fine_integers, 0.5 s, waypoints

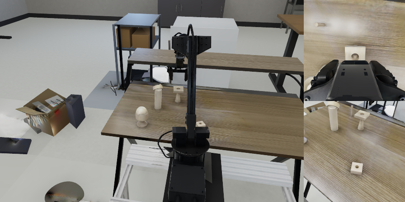R 380 61 117, 6 0 -100, 10 -100 0, 50. Camera -534 18 548, 84 15 -52, 17 -99 0
37994,6136,11718,-31350,-1532,-901,4975

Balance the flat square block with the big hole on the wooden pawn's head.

37908,6005,12173,-31362,-1469,-1041,5040
